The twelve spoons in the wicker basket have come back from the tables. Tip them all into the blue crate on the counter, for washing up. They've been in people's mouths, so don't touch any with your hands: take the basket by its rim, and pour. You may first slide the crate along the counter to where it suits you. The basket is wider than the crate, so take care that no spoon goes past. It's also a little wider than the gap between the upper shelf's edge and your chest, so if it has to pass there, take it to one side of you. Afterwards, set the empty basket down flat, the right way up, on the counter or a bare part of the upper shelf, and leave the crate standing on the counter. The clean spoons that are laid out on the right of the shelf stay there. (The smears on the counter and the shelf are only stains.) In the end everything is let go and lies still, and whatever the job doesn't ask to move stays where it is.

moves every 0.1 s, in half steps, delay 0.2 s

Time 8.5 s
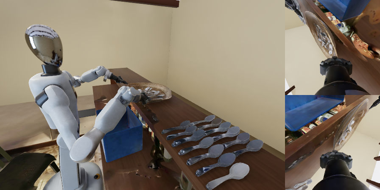C522 R520605474557543570482423561000e433617358 L463604572588547508455576548000e315603585

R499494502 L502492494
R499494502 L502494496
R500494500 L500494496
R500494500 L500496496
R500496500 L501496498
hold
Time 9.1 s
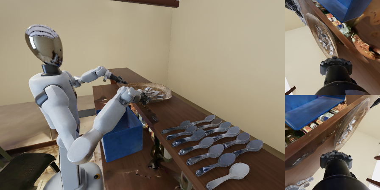C522 R520605474557542570482423561000e432616356 L464603571588546508456576548000e315603585

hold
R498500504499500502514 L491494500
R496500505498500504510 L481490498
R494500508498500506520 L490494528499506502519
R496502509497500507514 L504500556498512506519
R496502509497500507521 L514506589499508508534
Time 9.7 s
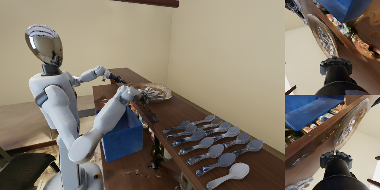C522 R519605474556544570484423562013e434616358 L462601571589546504458576549003e314601586

R497502507498500506515 L520506589499510506523
R497502507499500506519 L515508565498506506521
R497504507499500506513 L510508548497502503510
R504506511498500504508 L512508518499502502505
R508508512 L516512509
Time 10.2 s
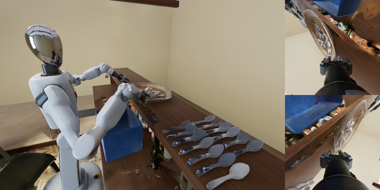C522 R518605476553549569488423563042e437616361 L465602587586551497458575552043e316599587

R517518521 L527518499
R523524527 L535524500
R526530535500500500494 L542528499497500501494e540520498
R529530539500500500494 L546530500497500501494e543518497
R524530535499500502492 L540528502500500500492
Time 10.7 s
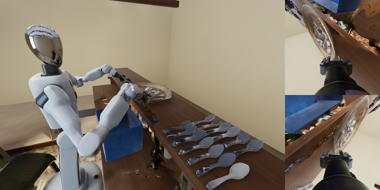C522 R522608482553549569488423563043e439617366 L472607588586551496458575552042e323603586

R520524528499500502495 L534524502500500500495
R515516520 L523516501
R510512513 L515510500
R505506504500500500464 L506504501500500500465
R502504501500498500464 L502502501500500500465
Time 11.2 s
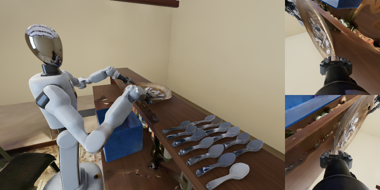C522 R527613489553549569489423563035e441619372 L480611588586551497458575551035e330607585

R502504501498500499476 L502502501500500500477
R503504499498500499495 L499506502501500503494
R500502500500500500495 L499506502501500503494
R500502500500500500495 L499504502500500500494
L499504502
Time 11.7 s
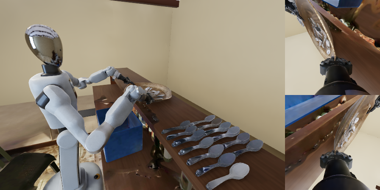C522 R527614489553549569489423563005e442619373 L480611588586551496458575551007e331607585

hold
hold
hold
R498496499 L497496501
R498490499 L497492501
R497476497 L496478500
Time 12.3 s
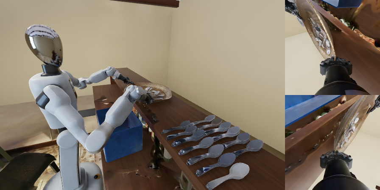C522 R527614489553549569489423563005e442618373 L480611588586550496458575551007e331607585

R495462496 L494462499
R489446480 L492448483
R487436464502502494495 L490438467
R485450439504502491495 L492452444503502493494
R481470422504504491495 L492472429506502492494e485498500
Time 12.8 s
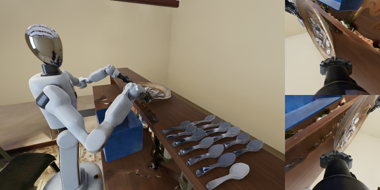C522 R524608485552551568490424564005e440617368 L478606584585552496457575551007e331606586

R478488410503504493495 L490490417506504492494
R477488407504504491495 L489490415504504491494
R478488405504504491495 L488490412504504491494
R478488405501504492495e422478418 L488490412504504491494
R477490407501504492495e418474423 L487490414503504493494
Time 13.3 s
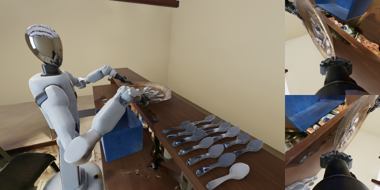C522 R519606464557545569487422562006e427613350 L475603564588547495463576554007e329607585

R478490410504504491495 L488490416503504493494
R481490422503504493495 L490492428503502493494
R485490435501504494495 L491494440502502494494e514524487
R490490457 L495492461
R497488472 L497490477
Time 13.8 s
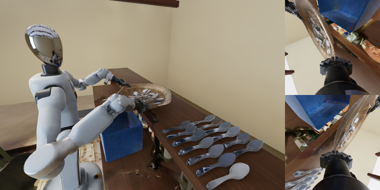C522 R513606443561541568485422561006e410608334 L473603544590543493468576557007e331611583

R501488487 L500490489
R502486494 L502488496
R503486499 L502488501
R503486499 L502488501
R503486499 L502488501
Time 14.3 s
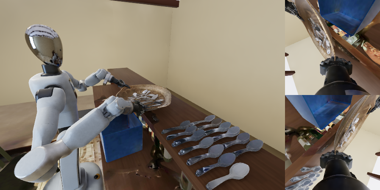C522 R512606440561542567485423561006e405608333 L472604541590543493468576557007e332613582

R503486499 L502488501
R503488499 L501490503
R503492499 L501494503
R502494501 L501496503
R502496501 L501496503
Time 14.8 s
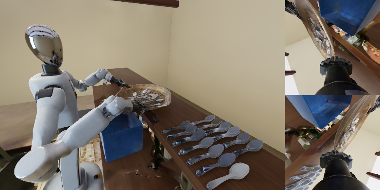C522 R513605440562541567484422561006e405608333 L472603541590542493469576557007e333613582

hold
hold
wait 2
R498500499502500496495 L498502499502500496494
R496502498502500494495 L496502498502500494494
R491508496504500491495 L488506497505500489494
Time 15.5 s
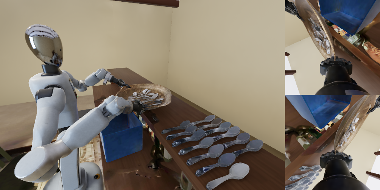C522 R513604440562539568483422560006e403610333 L473602541591541493470576558007e331613582

R487506494507500483495 L485504495507500483494
R482510492509500480495e435542509 L479510493508500482494
R480510491510500478495e429536508 L480510491510500478494
R482512492509500480495 L482512492509500480494
R485512494510502482495 L483512493507500483494
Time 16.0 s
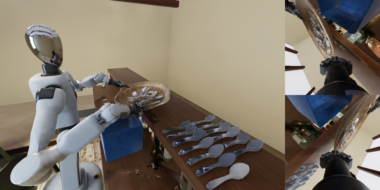C522 R510604439567524570470422555006e393619336 L469602540597525496483576563007e320613581

R487508494509502484495 L485510495507500483494
R490508493509500484495e457514508 L487510494506500485494
R490508493507500483495e459510504 L487512494506500485494
R488512493506502485495 L487514494505500485494
R488516493508502486494 L487518494504500486494
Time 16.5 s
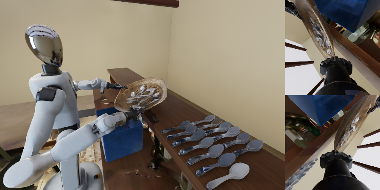C522 R507605438570507571457425550006e381626339 L466602539600509497496573568006e309613579

R485514494508500486495 L487518494506500485494
R485516494506500485495 L485520494506500485494
R485518494506500485495 L485522495504500486494
R483520493509500484495 L483522495504500486494
R482520492509500484495 L483522495505500485494
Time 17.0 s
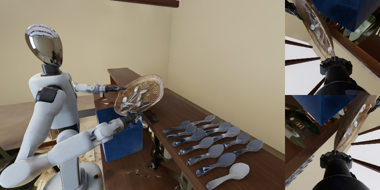C522 R504607437570491571445430545006e372629343 L462604537600493497507568573006e303614575

R480520491508500486495 L483522495505500485494e478528471
R480518491508500486495 L481522494506500485494e477534464
R482512492507500483495 L481516494507498483494
R482510492507502483495 L483510495505498483494
R480506491510502482495 L480506496505500483494
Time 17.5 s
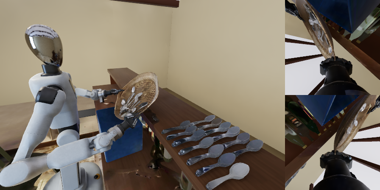C522 R500609435567475570434437540006e366632347 L457607535597477495518560578006e298620568

R477504492510500482495 L478504495505500483494e477542447
R480500491508500482495e492510514 L479500493506500481494e475554432
R480494491508500482495 L478496495504498480494
R475492491509500480495 L476492494507498479494
R474492491510500478495 L473490493507500479494e488538442
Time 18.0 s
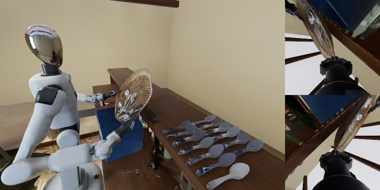C522 R494607432561458567423447536006e363636351 L452606533591460493529550582006e294628557

R472492490510500478495 L471490492508500477494e488546427
R472490490510500476495 L470490494507498475494
R474492491511500481495 L472492494507498479494
R477498492509500484495 L476494494505500483494e500532444
R483500493507500488495 L485496495504500486494e501536433
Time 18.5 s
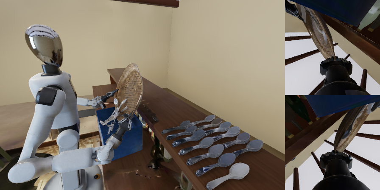C522 R487603429549440563413462532006e363640357 L444602530581442488538535586006e293636546

R491504496503500493495 L489502500500498491494
R494504499 L495502502
R497506501 L498502504e498506484
R498506499 Le497504486
R497506501
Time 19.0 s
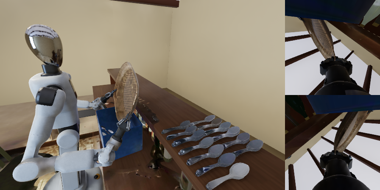C522 R485602428545434561411468531006e363642360 L442601529576436486540530587006e294641538

R497506501
R497506501
R499504502
hold
hold
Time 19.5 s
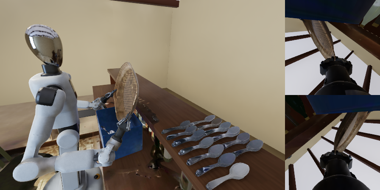C522 R485602428545434561411468531006e363642360 L442602529576436487540530586006e294641537

hold
hold
R506500502498500506495 L506494502498500506494
R511496505496500509495 L513492506496500509494
R525488509493500517495 L522484510495500515494e494508473
R536484513490500524495 L533480514492500523494e494508473
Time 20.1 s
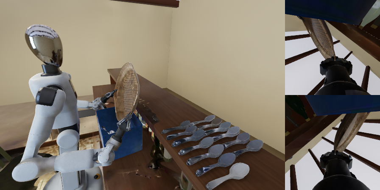C522 R486603429548437561412464532006e363641358 L443601530579439489539534586006e293641536

R539478517487498529495 L540476517487500529494
R543476516486498533495 L547474518488500534494
R545474517486500533495 L547472518488500532494
R546474520485500530495 L548472521488500532494
R546476520484500532495 L550476521488500532494
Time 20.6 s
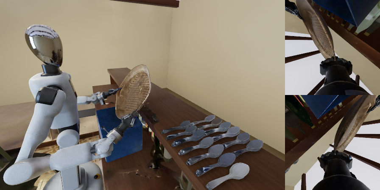C522 R498601434563462567427443537005e367635349 L455599534593464494526555580006e296641538

R548474521485498530495e567468461 L549472523490500533494
R548474521485498530495e579466464 L551476524490500533495
R547474523485500530495 L551478524492498534495
R545476522483500530495 L550484526490498533495
R547478523485498530495 L550486526490498533495
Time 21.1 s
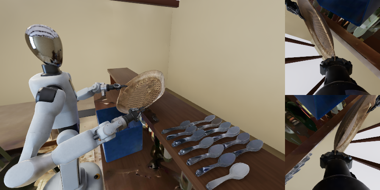C522 R511601439571495570450426546006e383626341 L469597539600498496504571570006e314642548

R550488521485498530495 L553498528490500533495
R551496522483498530495 L558504527490500533495e619464552
R558508523482498531495 L564520528489500536495e614452554
R564516523483498534495 L569528532489500536495
R566522524484498532495 L569538532489500535495
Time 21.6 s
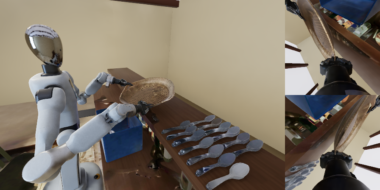C522 R523602444567528569475421556005e408616340 L482598545595530494479577560006e343638558

R566524524485500529495 L567542531490500533495
R554526521491500520495e569486543 L554544526494500524495e547452531
R543526516495500511495e542488529 L541546520496500514495e518462529
R525524509 L525542513500500509495
R515516505 L516530509
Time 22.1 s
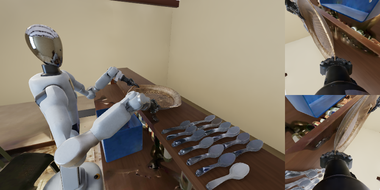C522 R536612449557550565494424564005e429609347 L496608551586551490461576553006e362628565

R507510503 L508522506
R506508502 L504522506e491490516
R502506501e503486493 L502518505e491488516
R500506500e503484493 L500516504
R498506499 L501512503
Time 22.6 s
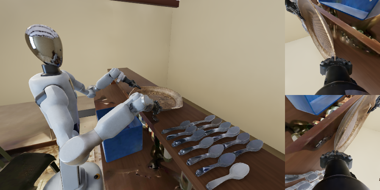C522 R539613451557550565494423564005e431609349 L498610552585551490461575553006e362626567

R498504499 L501512503
R498504499 L501512503
R500506500 L501512503
R500504500 L501508503
L499506502
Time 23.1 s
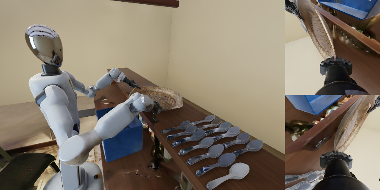C522 R539613451557550565493424564005e431607348 L498611552585552491460575553007e361625567

L499504502
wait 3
R500502500499500502526 L500502500499500502524
R500502500499500502526 L500502500499500502524
R500500500502500501521 L500500500498500499519
R500494500503500499506 L501490498499500497505
R501494498 L501492498
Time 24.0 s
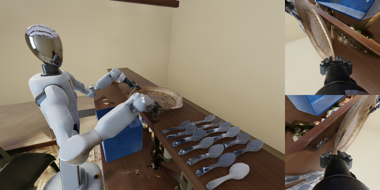C522 R539614451556551565494424565029e431607348 L498613552584553491459574554029e361625568

R501496498 L501492498
L501494498
R496492494 L494492499
R490490489 L487488501
R479482473500500500508 L467480505500500500507
